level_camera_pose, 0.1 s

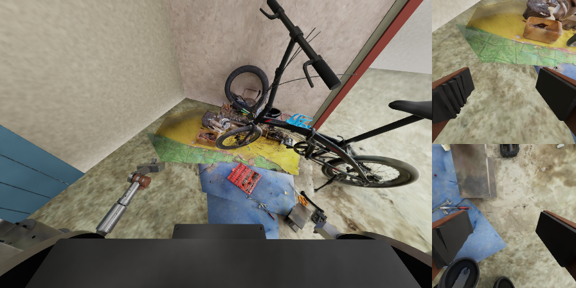R 575 849 52, 13 99 9, 60 0 -80, 72. L -452 783 499, 1 68 73, 100 -2 1, 72. Base. Camera 1133, -1 75 66, 100 2 0
R644712263513599509560500420072 L387696375501568573600498501072 B500500500

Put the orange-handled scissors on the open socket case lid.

B510498509
